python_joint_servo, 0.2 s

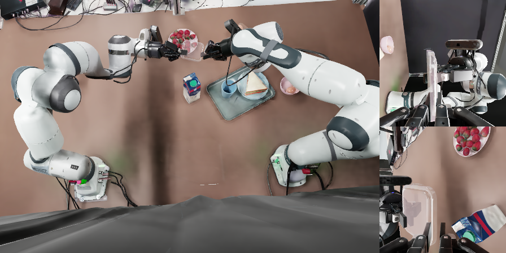R joints 15 -7 22 -132 69 148 -3, 452 -97 333, 18 73 -67, -16 -65 -75, 16. L joints -18 27 -11 -110 -100 98 47, 467 -5 337, -25 -96 11, 4 10 99, 9. Camera -143 3 1304, 26 -1 -97, -6 -100 -1
right.servo_j([0.256, -0.129, 0.389, -2.304, 1.207, 2.588, -0.055])
right.gripper.move(0.016)
left.servo_j([-0.312, 0.472, -0.198, -1.917, -1.741, 1.705, 0.823])
left.gripper.move(0.009)

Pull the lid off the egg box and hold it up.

right.servo_j([0.226, -0.230, 0.357, -2.339, 1.155, 2.506, -0.008])
right.gripper.move(0.025)
left.servo_j([-0.311, 0.476, -0.192, -1.916, -1.738, 1.710, 0.827])
left.gripper.move(0.000)
